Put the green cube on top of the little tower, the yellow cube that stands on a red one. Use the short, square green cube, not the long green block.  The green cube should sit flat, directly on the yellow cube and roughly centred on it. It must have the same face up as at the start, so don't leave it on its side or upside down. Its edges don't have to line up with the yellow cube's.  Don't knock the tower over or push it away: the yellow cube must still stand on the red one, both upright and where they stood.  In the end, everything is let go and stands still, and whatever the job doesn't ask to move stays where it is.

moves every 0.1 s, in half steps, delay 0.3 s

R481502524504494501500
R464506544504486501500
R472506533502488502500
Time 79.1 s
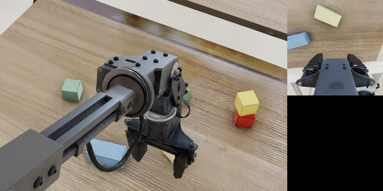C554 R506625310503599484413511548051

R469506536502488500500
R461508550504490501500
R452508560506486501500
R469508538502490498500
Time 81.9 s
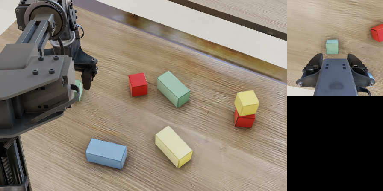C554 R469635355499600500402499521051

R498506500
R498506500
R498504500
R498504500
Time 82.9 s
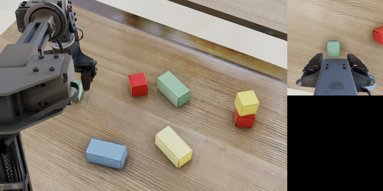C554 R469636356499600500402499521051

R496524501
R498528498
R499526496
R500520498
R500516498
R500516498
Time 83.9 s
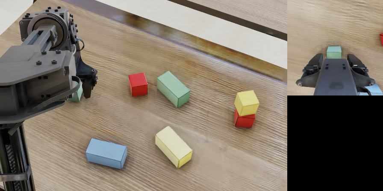C554 R469643357499600501402499520051

R500500498500500500460
R501502496498500500464
R500500498498500500471
R500500498500500500471
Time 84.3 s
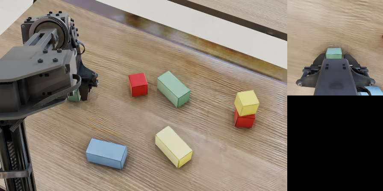C554 R469645357499600501402499520030

R500502498500500500471
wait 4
R512474498
R525446495
R560434491
R590424491
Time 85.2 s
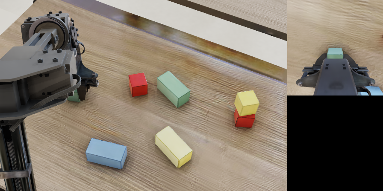C554 R469645357499600501402499519030

R598442490502506498490
R586458491502506498490
R576466490
R551472496
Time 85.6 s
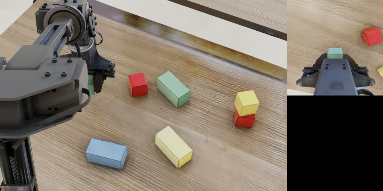C554 R479636354499600499401499517030

R555472497504506501490
R567472492
R578470492
R557476493504506499490
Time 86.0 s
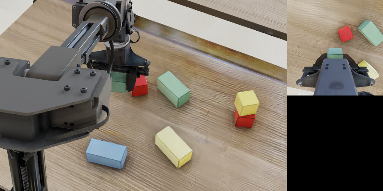C554 R492632351499600498401499517030

R557478495
R567478492
R578476490
R558484489
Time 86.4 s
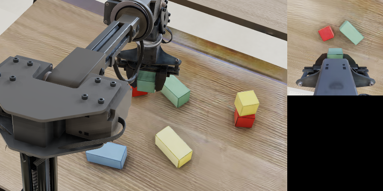C554 R503629350499600499402499518030

R556490491
R566488490
R576486490
R560490487
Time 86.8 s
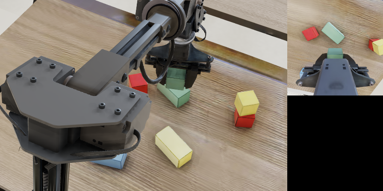C554 R514626348500600501402500518030

R558492489
R566492490
R568494489
R556496485
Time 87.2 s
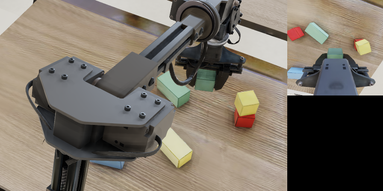C554 R526625346500600501402500518030

R546498490
R539498493
R535498492
R529500494
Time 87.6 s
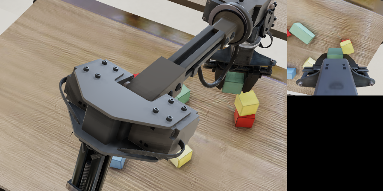C554 R536625345500600501402500518030

R525498495
R519496494
R510500497
R506506497
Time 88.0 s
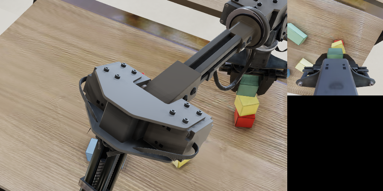C554 R542625344500600501402500518029

R506508499
R504510499
R506504499
R504500499
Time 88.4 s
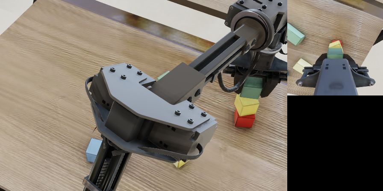C554 R543626343500600501402500518029

R506498499
R506496499
R504498499
R506496499
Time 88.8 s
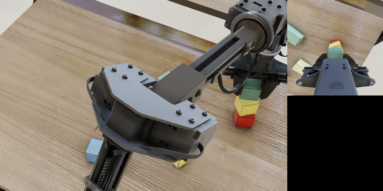C554 R543627343500600500402500519029

R504498499
R504498501
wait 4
R500506500
R500512502
R502514502
R500512500
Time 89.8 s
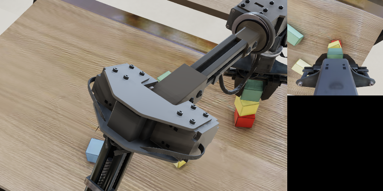C554 R544628343500600500402500519029

R498510500
R500512498
R498510500
R498506498
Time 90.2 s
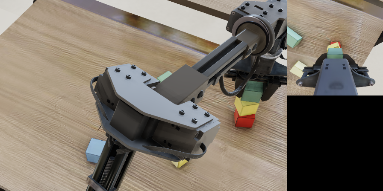C554 R544629344500600501402500519029

hold
hold
hold
hold
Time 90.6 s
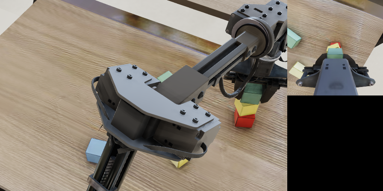C554 R544630344500600501402500519029

hold
hold
hold
R500500500498500500522
R498502500498500502522
R498500500500500502518
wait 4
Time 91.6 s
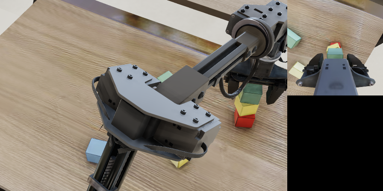C554 R544631344500600501402500519050

R500478502
R500456502
R500430502
R501410504
R501434504
R501472504
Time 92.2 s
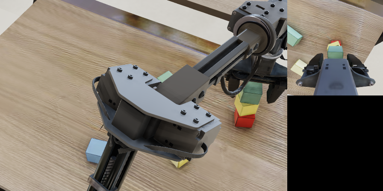C554 R544628343498600499402498519050

R500490500
R500492500
R500492500
R500492500
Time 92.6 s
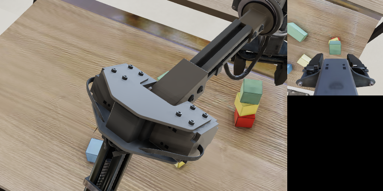C554 R544618343499600500402499519050

R500494500
hold
hold
hold
hold
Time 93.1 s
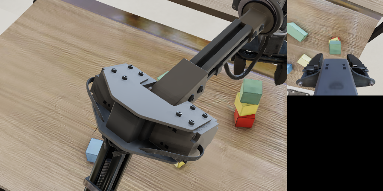C554 R544618343499600500402499519050

hold
hold
hold
hold
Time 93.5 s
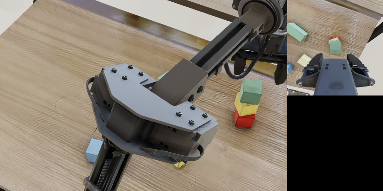C554 R544618343499600500402499519050

hold
hold
hold
hold
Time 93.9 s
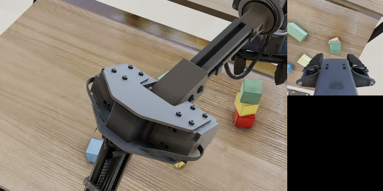C554 R544618343499600500402499519050

hold
hold
hold
hold
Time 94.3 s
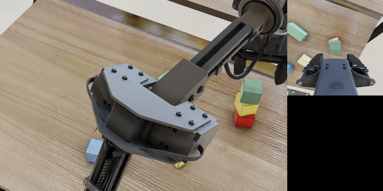C554 R544618343499600500402499519050

done
